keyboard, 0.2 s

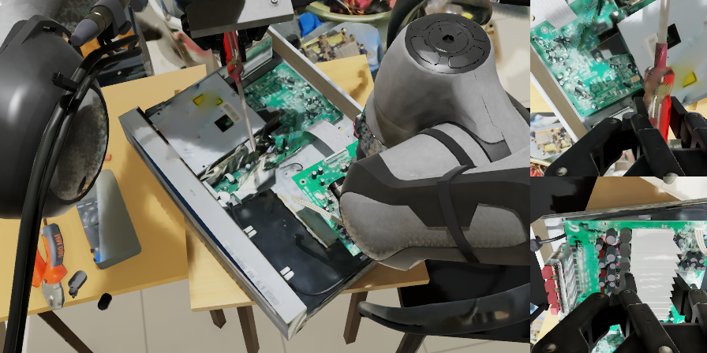R 103 735 413, -9 99 14, -85 0 -53, 38. L -82 742 666, 0 100 0, -98 0 -20, 27. Camera 884, -4 86 52, 100 4 0

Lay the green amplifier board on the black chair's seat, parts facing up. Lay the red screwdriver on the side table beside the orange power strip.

R> d13 w13 x38 L> a18 w3 q4 x27
